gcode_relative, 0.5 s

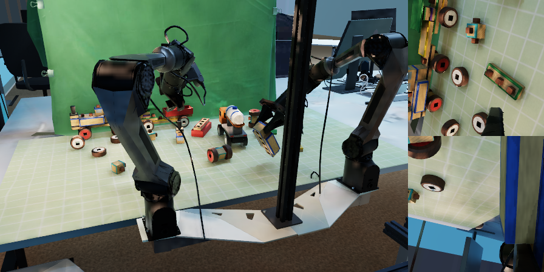R 167 -70 155, -12 78 -62, -94 -29 -19, 31. L 276 203 236, 72 -2 -69, -68 -21 -70, 52. Camera -689 424 499, 88 -31 -36, -33 -94 0

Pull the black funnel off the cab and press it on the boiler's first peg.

T1 G91 G1 X-3.6 Y2.9 Z-4.3 A-2.2 B-5.1 C8.4 S18.8
T2 G91 G1 X-3.1 Y17.6 Z5.3 A-5.2 B0.5 C6.3 S52.4
